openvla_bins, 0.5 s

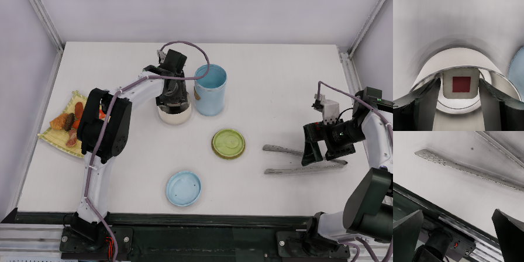R 340 75 896, -39 29 87, 89 -14 44, 87. L -80 -109 1111, 2 -3 100, 99 -13 -2, 47. Camera 945, 0 -50 -87

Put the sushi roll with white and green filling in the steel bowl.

128 128 128 128 128 128 255 116 106 81 127 132 139 137
